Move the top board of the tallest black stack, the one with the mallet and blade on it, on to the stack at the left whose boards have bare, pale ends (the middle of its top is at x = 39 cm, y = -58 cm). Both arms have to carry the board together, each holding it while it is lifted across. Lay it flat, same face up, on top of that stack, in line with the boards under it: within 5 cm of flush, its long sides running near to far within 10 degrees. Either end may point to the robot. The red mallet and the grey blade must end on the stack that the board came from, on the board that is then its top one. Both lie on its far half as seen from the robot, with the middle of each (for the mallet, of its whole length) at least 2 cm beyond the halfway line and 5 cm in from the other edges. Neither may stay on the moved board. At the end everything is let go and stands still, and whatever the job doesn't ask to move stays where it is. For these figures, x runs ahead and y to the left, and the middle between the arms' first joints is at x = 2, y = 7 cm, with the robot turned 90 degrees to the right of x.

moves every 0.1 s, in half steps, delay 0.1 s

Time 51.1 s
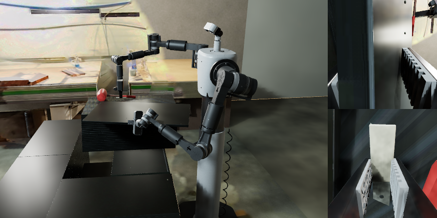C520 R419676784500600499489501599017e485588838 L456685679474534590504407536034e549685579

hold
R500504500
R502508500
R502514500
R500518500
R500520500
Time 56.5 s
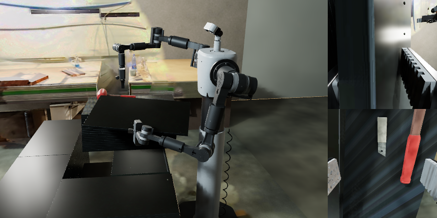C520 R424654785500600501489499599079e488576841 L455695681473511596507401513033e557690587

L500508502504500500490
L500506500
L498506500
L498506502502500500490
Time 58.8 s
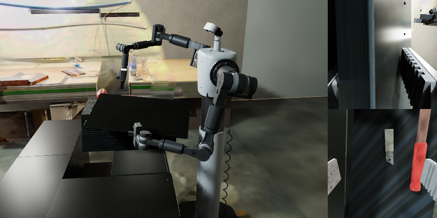C520 R424653779483599500496499600079e491569843 L455698681473504596507400506033e558691590

R536502462489504525500e528450515
R551506461486504521500e532450516
R567510461482504516500e534450516
R581514463479504512500e536450516
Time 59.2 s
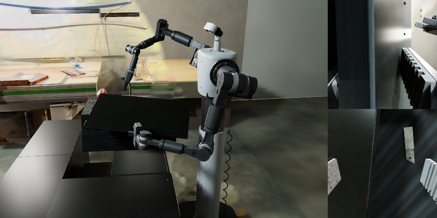C520 R432655770466594492500509600079e497559846 L455698681473504596507400506033e558691590

R594516470477502506500e536452516
R603518477478502500500e536456516
R602516483478504496500e535462514
R598516487481502494500e531468511
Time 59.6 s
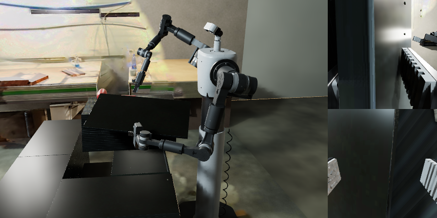C520 R452658763463590476504527596079e504550850 L455698681473504596507400506033e558691590

R583512493485502492500e525474509
R565508497489502493500e519482506
R536504500494502495500e512490503
R514502500e504496500
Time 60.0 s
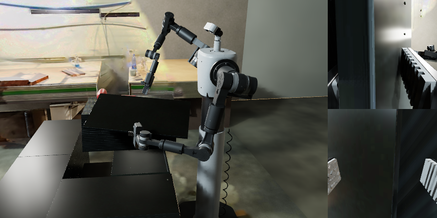C520 R467661761467588467507537593079e509545852 L455698681473504596507400506033e558691590

hold
hold
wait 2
R483528488e474514479
R462584462e424544437
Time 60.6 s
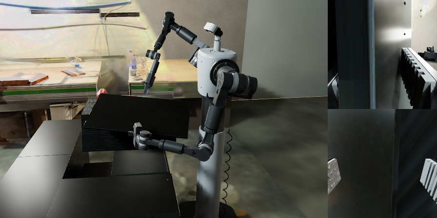C520 R468662761466588467507538592079e508546850 L455698681473504596507400506033e558691590

R469602452e416556426
R495562471e452536458
R505520492
hold
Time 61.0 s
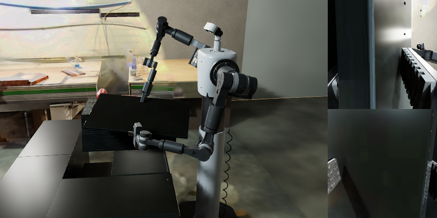C520 R464676755467589467508537593079e497553841 L455698681473504596507400506033e558691590

hold
hold
R500500500500500502460
R500500500500500500460
R500500500500500500460
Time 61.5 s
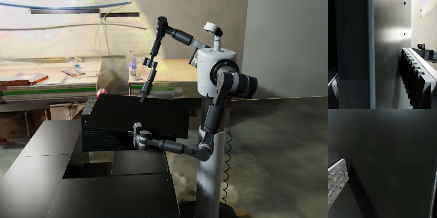C520 R463675754466588466507538592063e497553841 L455698681473504596507400506034e558691590

R498500500500500502460
R500500500500500500460
R500500500500500500460
hold
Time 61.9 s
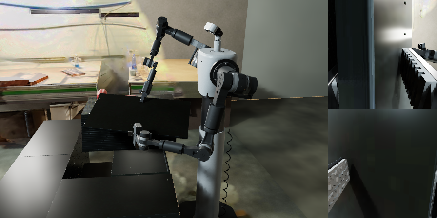C520 R463675754466588466507538592061e497553841 L455698681473505596507400507034e558691590

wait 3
R498496502 L500492498
R498494502496498500490 L500484496496498500490
R498490500494498499490 L500478496494498499490
R496488502494498499460 L502472496494498499490
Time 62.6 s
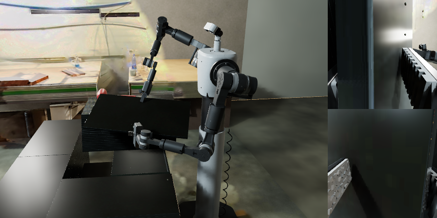C520 R463675754467588465507539592058e498553842 L455697681472507596506401509034e558691589

R494488501494498499460 L500470496494498499490
R494490503494500499460 L501470494
R500500500500500500460 L500500500500500500468
R500500500500500500460 L500500500500500500468
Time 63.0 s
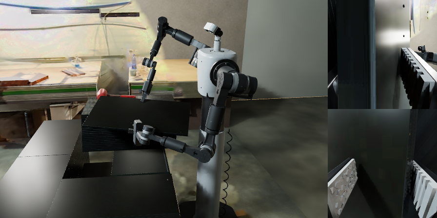C520 R463675756469588465508540591045e499554845 L454694679470511595506401514032e559691586

R503496490496496500460 L502504502500500498469
R502490480492494501460 L502514504
R502496498498498500460 L502510502
R500496502500500500461 L505500492
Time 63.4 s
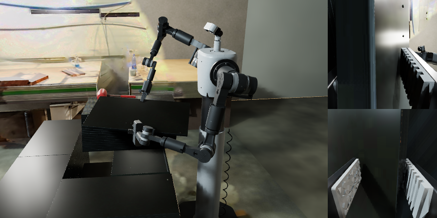C520 R463675757469588464508540591039e500554846 L454694679470511595506401513033e559691586

R500498500500500500461 L505498491
R500500502 L502500496
R500500502500500502463
R500500500500500502463
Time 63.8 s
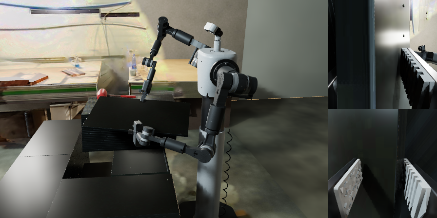C520 R463675757469588464508540591037e500554846 L454695678470511595506401513033e559691586

R500500500500500500463
hold
hold
R500500500500500500540
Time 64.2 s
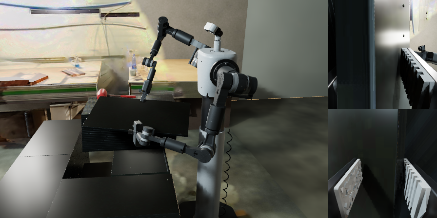C520 R463675757469588464508541591037e500554846 L454695678470511595506401513033e559691586

R500498500500500500540
R500500500500500500535
R500500500498500500515
hold
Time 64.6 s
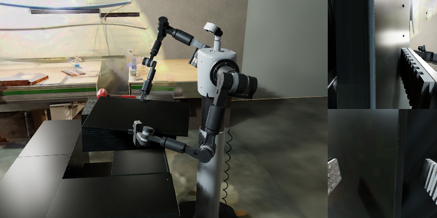C520 R463674757468588463507541591078e500554846 L454695678470510595506401513032e559691586

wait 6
R500498498 L500502500
R502494498502500500500 L500504502502500500490
R502492498 L500506502504502500490
R502490496504500502500 L500508502
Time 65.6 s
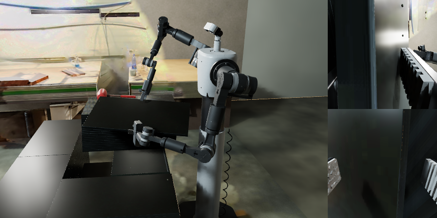C520 R463674757468587463507541591079e500553846 L455694678471509595507401512032e559691586

R502492498e502482484 L498508502502500500490
R500494496 L500506502
R500496498 L500506502502500500490
R502496498 L500506502
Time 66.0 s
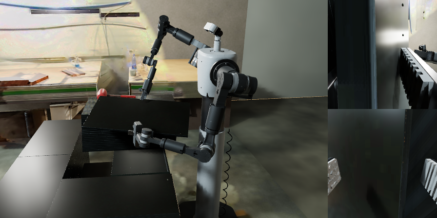C520 R463672756468588465507540592079e500551844 L455695678471507595506401510032e559691587

R502494498502500500500 L498506502502500502490
R500494500e502482484 L500506500
R500494498e502482484 L500504500
R500496500502500502500 L500504502502500500490
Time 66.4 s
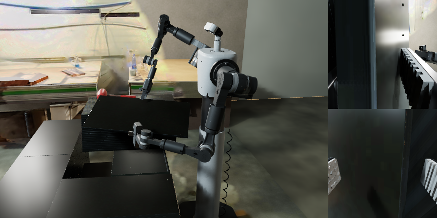C520 R464671756468588465507539592079e501549843 L455696678471506596507401508032e559691588

R500496498 L498506502
R502494498 L498506502
R502494498502500500500 L500506502502500502490
R500494498 L500506500
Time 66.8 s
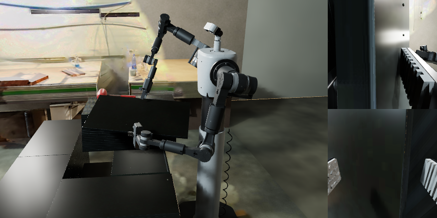C520 R464670756467588466507539592079e501547842 L454697679471505596507400507032e559692589

R500496498 L500504500
R500496500e502486486 L500504502500502500490
R500496500502500502500e502484482 L498506502
R500496500 L498506500502500502490
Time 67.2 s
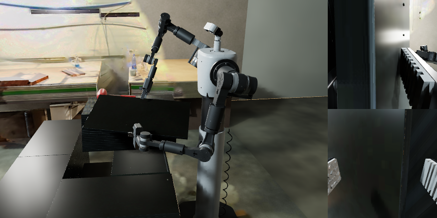C520 R464669755467588466507538592079e502546840 L455698679472504596506400506033e559692590

R502498498
hold
hold
hold
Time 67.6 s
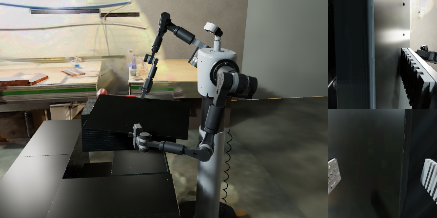C520 R464669755466588467506538592079e501545839 L454698679472503596507400505033e558691590

R495512493e489508489
R484538482502500498500e467526470
R486546478e464532466
R495528487e480518482
R500508496
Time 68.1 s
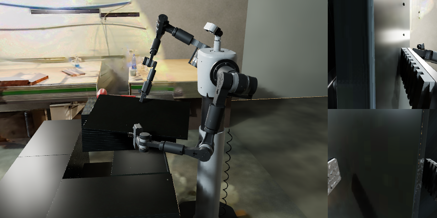C520 R462675753467589468507536593079e497548835 L454698679472503596507400505033e558691590

hold
hold
hold
R500500500500500500460
R500500500500500500460
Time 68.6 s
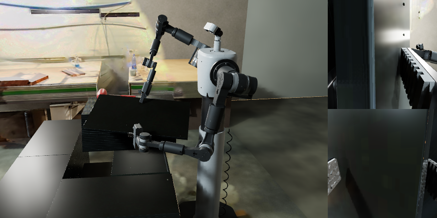C520 R462676752467589468507536593071e497549834 L454698679472503596507400505033e558691590

R500500500500500500460
R500500500500500500460
R500500500500500500460
R500500500500500500460
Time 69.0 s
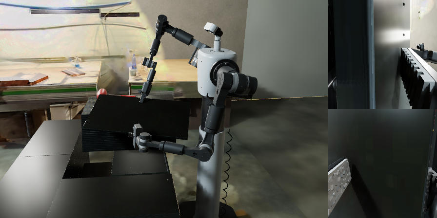C520 R462675752467588467507537593059e497549835 L454698679472503596507400505033e558691590

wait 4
L500498500
L500494500
R500496502498500500490 L500490498496500500490
R498494502496500500490 L500488498
R498494502496498500490 L502482498496500498490
R496494502496498500460 L502478496496498498490
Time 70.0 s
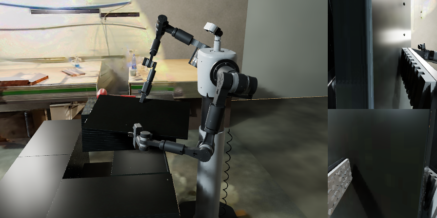C520 R462675752468588466507538592056e497549836 L455698679472506596507401508033e559691589

R496492502494498499460 L502476496496498498490
R496490500494500501460e507492507 L502476498496500498490
R496492502496500502460e508490503 L502474498496500498490
R496492498496498500460 L500474498
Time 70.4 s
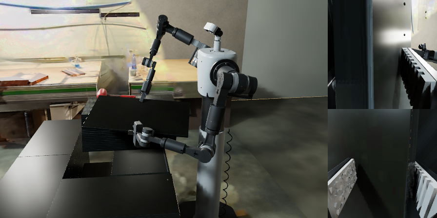C520 R462675754468587463507541591048e498549839 L455695677471510595506401513033e559691586

R496494498496500500460 L502482500
R496494500496500500460 L502484500498500498490
R498494500 L502482500
R498492498496500500490 L502480500498500498490
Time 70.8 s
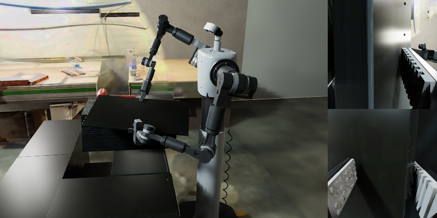C520 R461674754469587461506542590047e499549840 L455692677471512595506401515033e559691584

R498492498 L500482500
R496494498496500500490 L500482500498500498490
R496494498 L500484500
R498494498496500500490e504492498 L502484502498498498490
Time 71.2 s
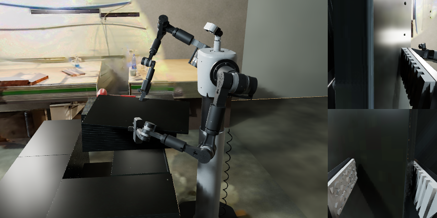C520 R461673754469586460506544590047e500549842 L455689676471515594506402517033e558690582

R498494498e504492496 L502486502
R498494498 L502486500
R498494496498500502490 L502488500
R496496498 L502488502500500498490
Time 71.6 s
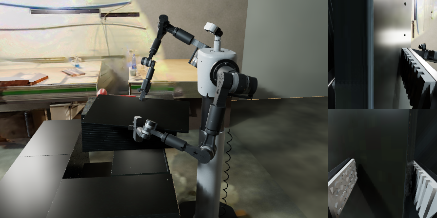C520 R461672754469586458506545589047e500549842 L455687676470516594506402519033e558690581

R498496498496500500490 L502488502
R498496498 L500490500
R498496498 L500490502
R498496498 L502490502500500498490
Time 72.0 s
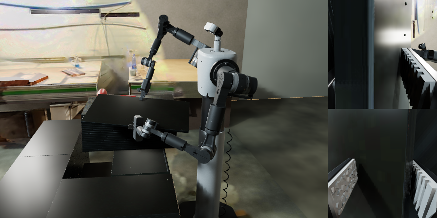C520 R461672754470585457505547588046e501549843 L455686676470517594506402519033e558690581

R498496498 L502490502
R498496498 L502488502500500498490
R498496496498500500490 L500488502
R498494496 L500490502
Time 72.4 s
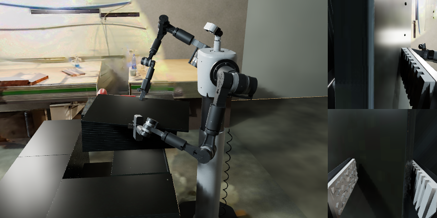C520 R461672754470585457506547588046e501549844 L455685676470518594506402520033e557689580

R498494498 L502490502500500496490
R498496498496500500490 L502490502
R498496496 L502490502
R498496498e501490492 L502490502
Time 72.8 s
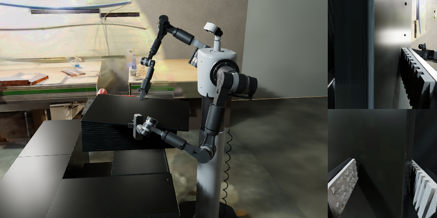C520 R461671754470585456506548588045e501550845 L455684675470519593506402521033e557689580

R498496498e501488490 L502492502500500498490
R498496498 L502494502
R498496496 L502494502
R498498496 L502494502
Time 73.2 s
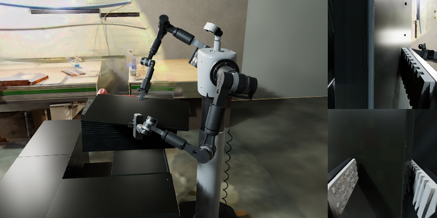C520 R461671754470584456506548588045e501549844 L455684675470519593506403522033e557689579

R498498496 L502494502
R498496496 L502494502
R498496496 L502494502
L502494504
L500496504
R497496494 L500494500
R493496489498498500490 L500492496500498498490
R488496483 L497490490
R484496478496498500490 L496488485500496496490
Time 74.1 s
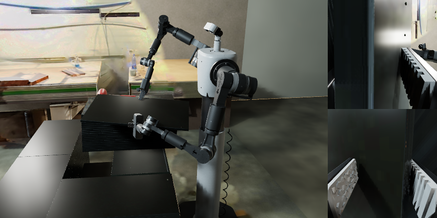C520 R460671753471585455505548588045e501550844 L455683674469520593505403522033e557689579

R483494474496496500490 L492486483
R481494474 L494486483500496498490
R486494478496498500490 L495488487
R486494478 L495488487500498496490
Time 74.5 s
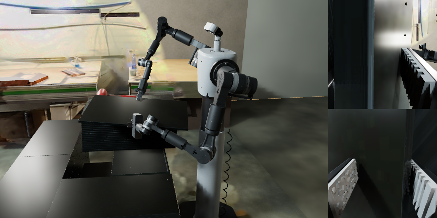C520 R456671749472584454503549587045e498554844 L453682670466521592504403524033e557688577

R482494478496498500490 L496486485500496496490
R486494480 L495486487
R488494481496498500490 L497488490
R486492480496498498490 L497488490502498498490
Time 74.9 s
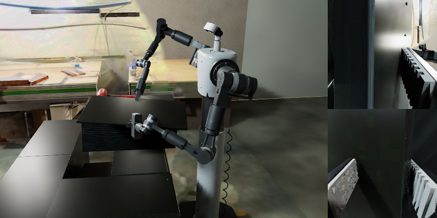C520 R453670746473584452501550587045e497557845 L452681667465522591503403525033e557688575

R488494483 L497484488502496498490
R490494485498498500490 L497488490
R492494485 L499490494
R492494485 L497490494500498496490
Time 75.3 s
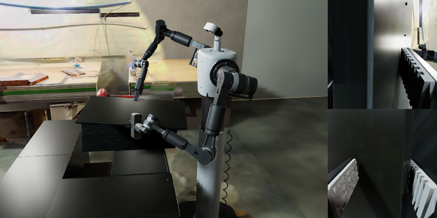C520 R451670743475583451500551586044e495560845 L451680664463523590503403525033e557687574

R491496487498498500490 L497490494
R491496487 L499490494
R493496489 L498492496
R495494489496498500490 L498492496
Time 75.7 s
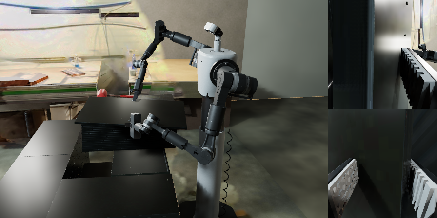C520 R450670742476583450499551586044e494562844 L450679662462523590502403526033e557687573

R495496491 L500492498502498498490
R495496491 L500492500
R495496491 L500492500e497494488
R495496491 L500492498e496494485
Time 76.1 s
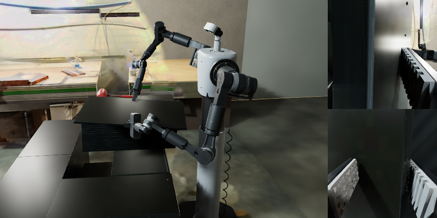C520 R449669741476583449498552585044e494564845 L450679661462523589502404526032e557687572

R495494491 L500494498500498496490
R497496492 L500494500
R497496492 L500494500
R497494492 L500494498
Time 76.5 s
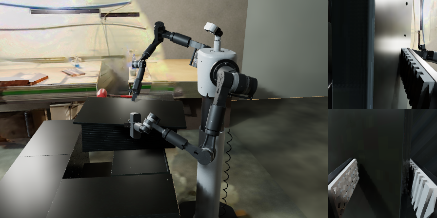C520 R448669740476583449498552586044e493564844 L450678661461524589501404526032e556686570

R497494492 L500492498
R497496492498498500490 L500492500
R497496492 L500494500
R495496491 L500494500
